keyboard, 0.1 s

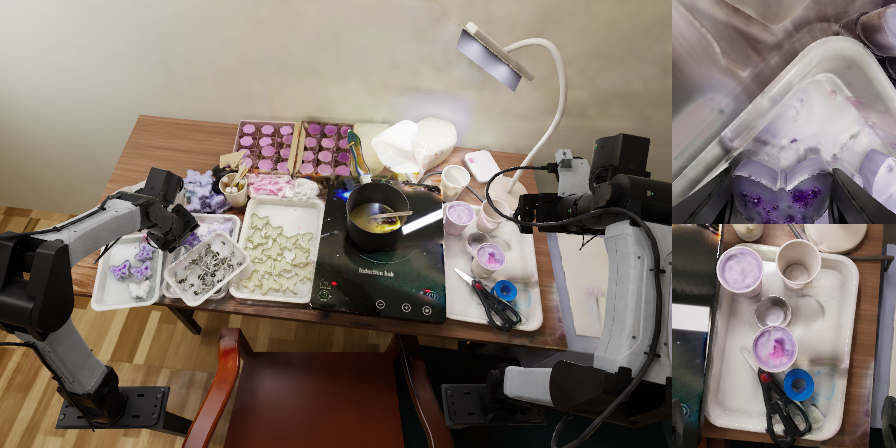R 403 615 402, 0 88 47, 100 0 -1, 98. L -352 873 503, 6 95 31, 69 -26 68, 47. Camera 916, 2 85 53, 100 -3 0

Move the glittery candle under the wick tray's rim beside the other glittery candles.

L> a1 r8 i1 x10
